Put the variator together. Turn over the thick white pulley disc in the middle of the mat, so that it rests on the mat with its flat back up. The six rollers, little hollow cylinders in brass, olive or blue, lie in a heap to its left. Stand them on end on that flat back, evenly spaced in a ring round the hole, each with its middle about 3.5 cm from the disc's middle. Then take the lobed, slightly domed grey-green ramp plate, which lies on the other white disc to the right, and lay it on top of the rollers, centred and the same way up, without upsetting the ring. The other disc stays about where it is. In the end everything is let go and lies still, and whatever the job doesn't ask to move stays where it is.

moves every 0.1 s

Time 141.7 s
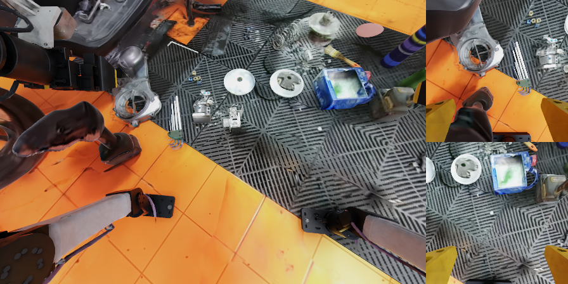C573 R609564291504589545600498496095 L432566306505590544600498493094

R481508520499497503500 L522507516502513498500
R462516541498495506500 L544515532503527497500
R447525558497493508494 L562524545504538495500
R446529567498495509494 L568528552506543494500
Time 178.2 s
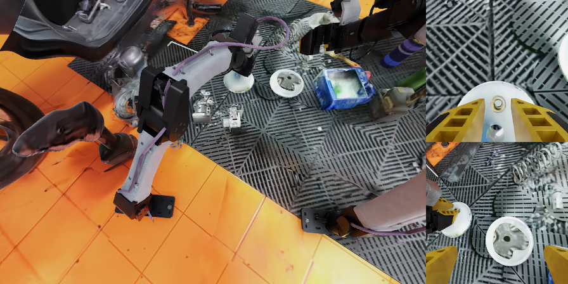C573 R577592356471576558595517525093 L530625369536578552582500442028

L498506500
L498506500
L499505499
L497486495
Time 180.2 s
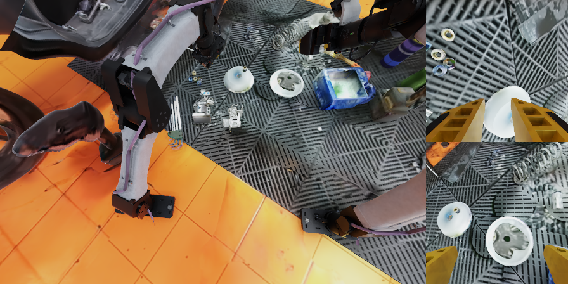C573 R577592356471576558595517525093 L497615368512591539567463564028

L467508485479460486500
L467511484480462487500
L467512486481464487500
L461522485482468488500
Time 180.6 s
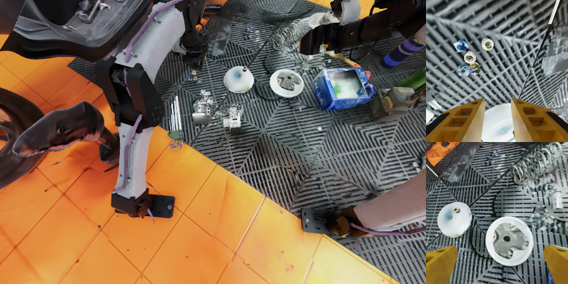C573 R577592356471576558595517525093 L484619367512595528528470591028

L456531486483471489500
L460533486487479492500
L471516493495487494500
L489495499501494495500
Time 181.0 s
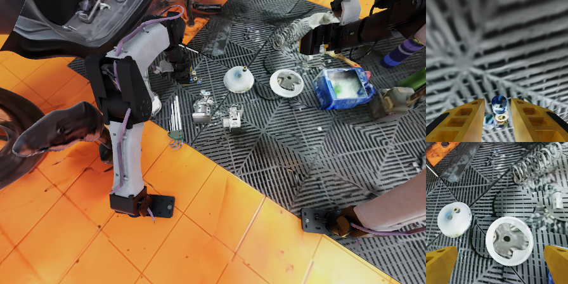C573 R577592356471576558595517525093 L469636363510598514505485599028

L503479501504499496500
L509471502505501496500
L508472498503501497500
L507473496
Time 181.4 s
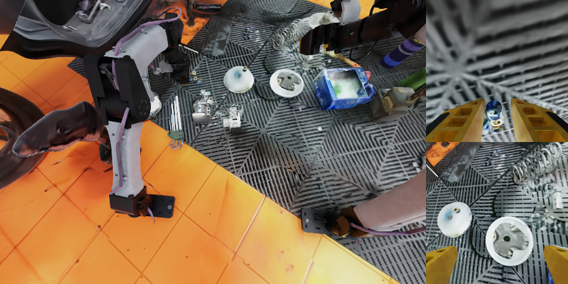C573 R577592356471576558595517525093 L468637365513598517503483598028

L506474494
L505477495
L503483496
L501494497
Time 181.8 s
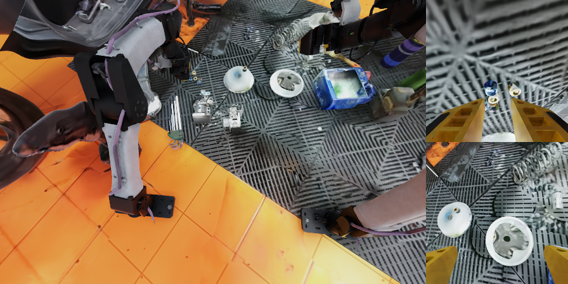C573 R577592356471576558595517525093 L470630365515597520503480598028

L500503497
L499505499
L499505500
L500504501
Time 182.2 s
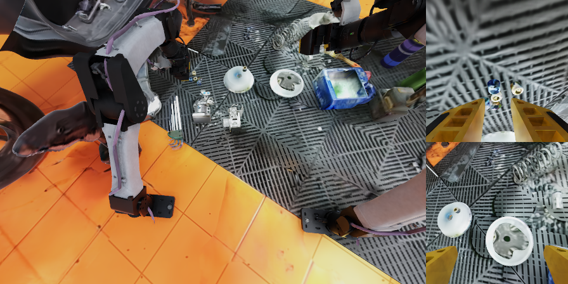C573 R577592356471576558595517525093 L470629364515597518503481598028

L500504501
L500504501
L500505501
L499505501
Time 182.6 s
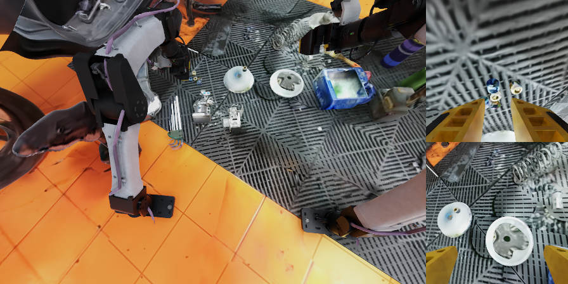C573 R577592356471576558595517525093 L470629364515597519503480598028

L500505501
L499506500
L499507499
L499506499
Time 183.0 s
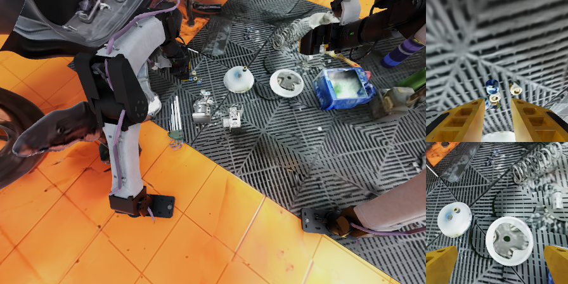C573 R577592356471576558595517525093 L470629364515597519503481598028

L499504499
L499502499
L499502499
L499502499
L499502499
hold
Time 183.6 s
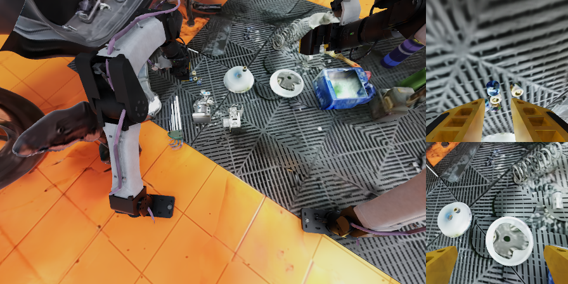C573 R577592356471576558595517525093 L470630364515597518503481598028

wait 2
L501512499500496500505
L502523499500493500505
L503524499500494500500
L504514504503496500500
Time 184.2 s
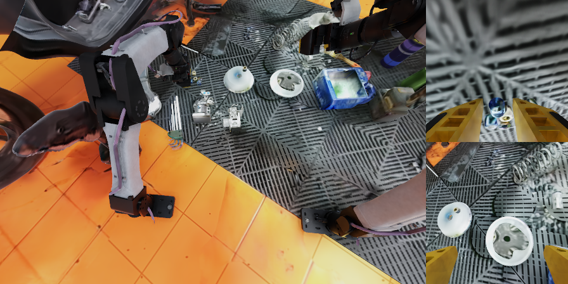C573 R577592356471576558595517525093 L469637362514598515499485599032

L504504508504498500500
L504501506503499501500
L502499505
L502499504
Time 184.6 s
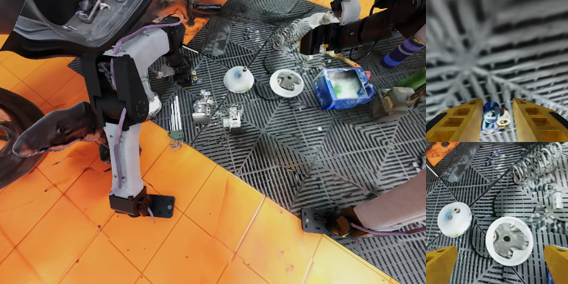C573 R577592356471576558595517525093 L470638363514598517498483599032

L502498504
L502498504
L502498504
L501498503
L500499502
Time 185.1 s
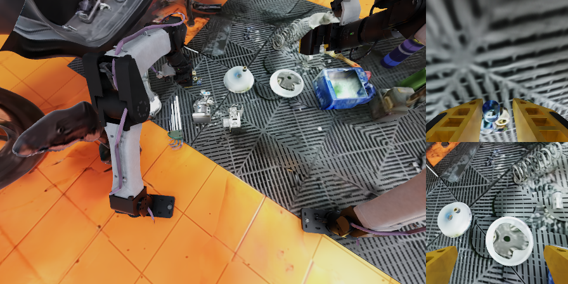C573 R577592356471576558595517525093 L471638363513598518498482598032

L499499502
L499499501
hold
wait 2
L500499500501500499480
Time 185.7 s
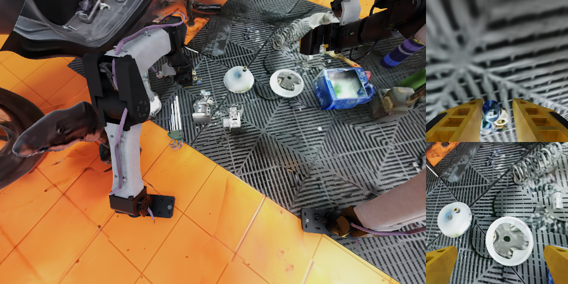C573 R577592356471576558595517525093 L471638363513597518498482598028

L500499500500500499480
L500499500500500499488
L499499498500500500495
L499499498500500500495
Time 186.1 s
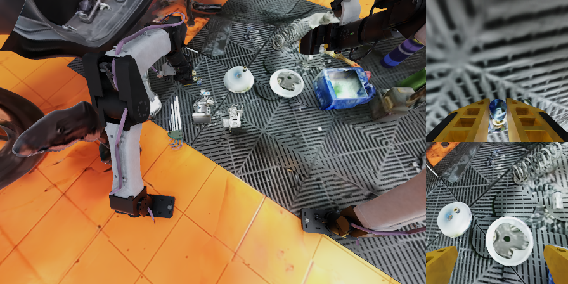C573 R577592356471576558595517525093 L471638364513597519498481598017

L499500498500500500495
L501481498499500500505
L503462498
L507444499501501501500
L511437499503503503500
L524454492506511513500
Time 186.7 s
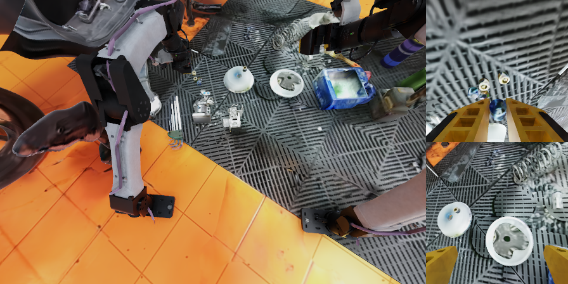C573 R577592356471576558595517525093 L473622367513596525499475597017

L535471488509519524500
L543486486513526532500
L543485491518529535500
L537480499523530537500
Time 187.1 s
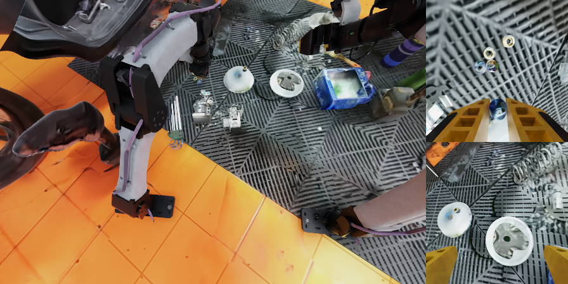C573 R577592356471576558595517525093 L487623361497596528527473593017

L533470510528530536500
L533464516530530536500
L535462517531530535500
L537461516531530535500
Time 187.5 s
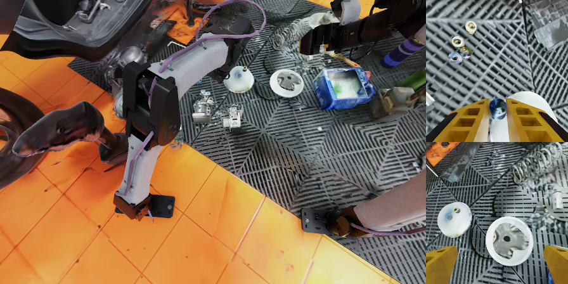C573 R577592356471576558595517525093 L502622360479581554569473567017

L539461514531530536500
L541457515531530535500
L544454515532530534500
L547454515530527530500
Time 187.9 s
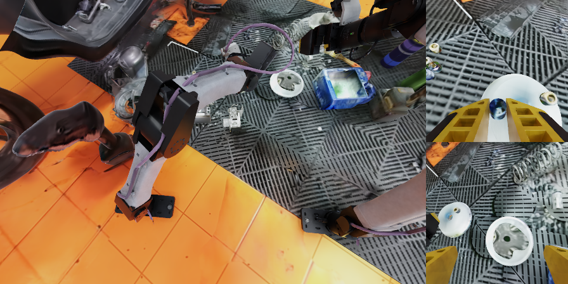C573 R577592356471576558595517525093 L515622360479560577594491533017

L551455514529524526500
L549462513523515516500
L543479509516508510500
L528499507509502506500
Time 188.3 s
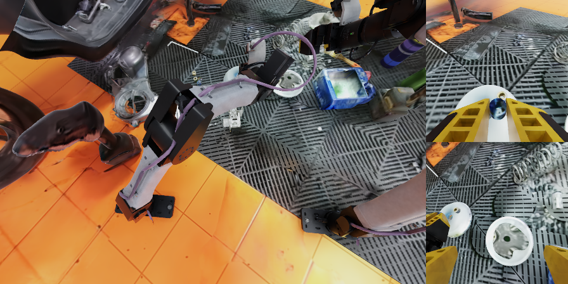C573 R577592356471576558595517525093 L530615362487542590599501514017

L514509505506500504500
L504510504505498502500
L502507505505498500500
L501509504505498500500
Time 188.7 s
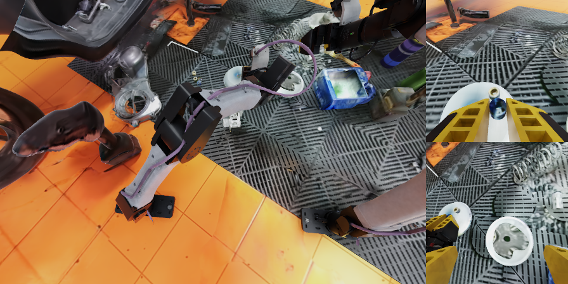C573 R577592356471576558595517525093 L532619362487540591599503513017

L501513503504499500500
L500511502503499501500
L500507502503499501500
L501502502503499501500
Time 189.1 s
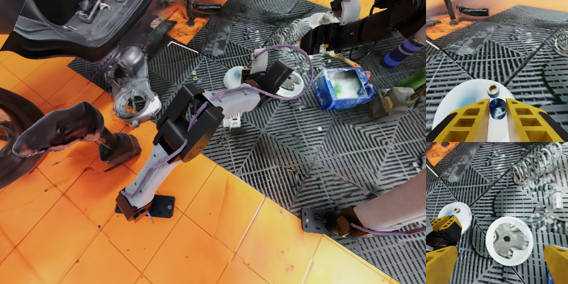C573 R577592356471576558595517525093 L532622362487539591599503513017

L501500502503499501500
L500500502503499501500
hold
hold
